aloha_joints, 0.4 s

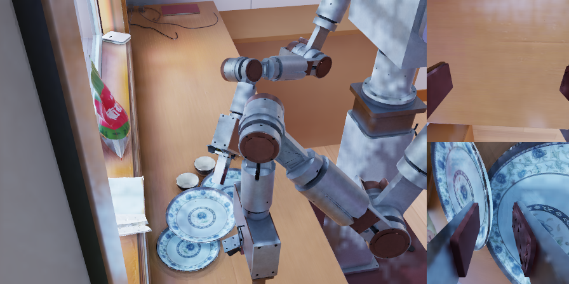R joints 116 -104 -111 -76 20 67 58, 469 79 61, 40 57 -72, -41 -59 -69, 25. L joints -116 -88 104 -108 -11 133 -19, 470 425 148, -1 1 -100, 0 -100 -1, 84. Camera 633 935 867, -14 -77 -62, -98 17 0
[-2.030, -1.531, 1.817, -1.880, -0.188, 2.319, -0.330, 1.00, 2.030, -1.813, -1.941, -1.326, 0.349, 1.175, 1.011, 0.30]

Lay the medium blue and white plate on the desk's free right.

[-2.031, -1.528, 1.814, -1.881, -0.189, 2.321, -0.329, 1.00, 2.090, -1.798, -2.027, -1.218, 0.386, 1.083, 1.067, 0.29]
